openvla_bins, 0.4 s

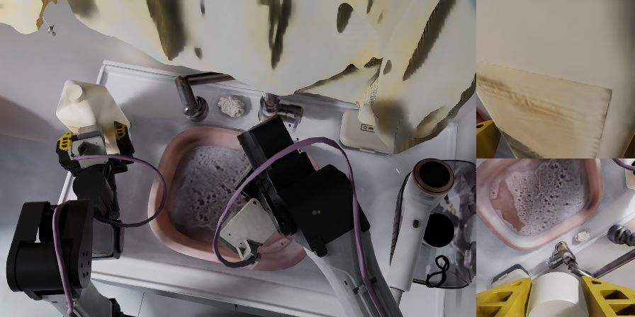R 39 49 779, -18 2 98, -78 -62 -13, 35. L -290 -54 1038, -23 -86 45, 97 -21 9, 85. Camera 1085, 0 -31 -95

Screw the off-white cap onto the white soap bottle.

128 128 128 128 128 128 0 128 127 126 130 127 129 255
